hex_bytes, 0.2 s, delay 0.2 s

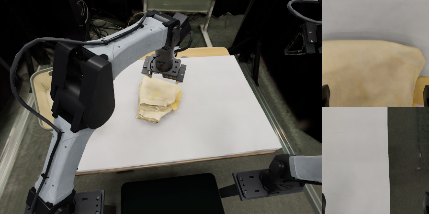R 393 259 354, -5 88 46, 99 0 12, 98. L 39 470 428, 7 97 23, 97 -1 -24, 98. Camera 563, 5 84 53, 100 -6 0

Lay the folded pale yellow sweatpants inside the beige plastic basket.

80080080080080080000080480E89B7FC7CE827000
